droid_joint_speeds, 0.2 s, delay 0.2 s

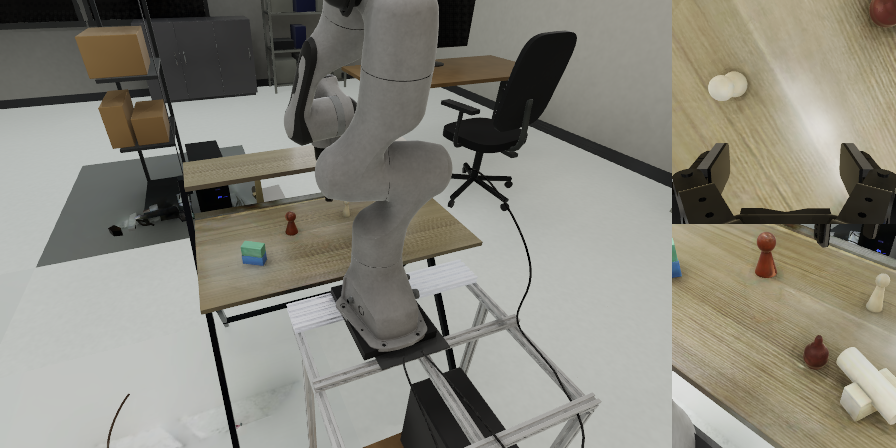R joints -15 -9 13 -163 -4 152 77, 359 -23 113, -2 -7 -100, -86 51 -1, 66. Camera -562 304 663, 77 -29 -57, -35 -94 0

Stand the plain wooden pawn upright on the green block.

[-0.07, 0.20, -0.02, 0.06, 0.07, 0.16, -0.17, 0.22]
